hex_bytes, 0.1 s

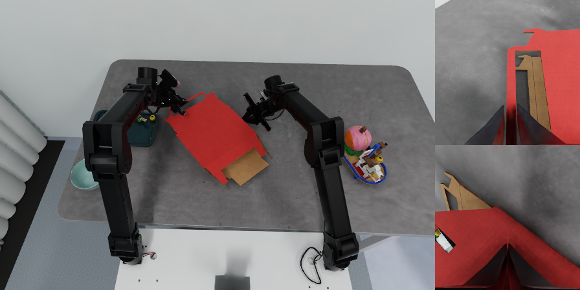R 90 833 636, -71 70 9, 57 64 -52, 0. L -131 748 660, 58 66 48, 63 1 -77, 9. Camera 872, -1 85 53, 100 1 0

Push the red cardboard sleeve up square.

7FD80580680A7F5801FFF800800800800800800FFF
